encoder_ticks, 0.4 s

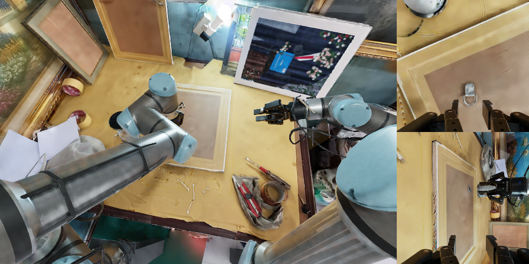R joints 64 -65 102 -87 -34 -46, 579 -189 150, 4 91 -42, 2 42 91, 45. L joints 58 -76 116 -129 -90 84, 494 146 76, -1 1 -100, 90 -44 -1, 37. Camera 153 6 776, 46 5 -89, 11 -99 0
2773,1310,3211,1061,1663,1528,45,2704,1178,3365,582,1024,3002,37

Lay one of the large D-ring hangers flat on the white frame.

2773,1310,3211,1061,1663,1528,45,2805,1045,3320,758,1025,3103,37
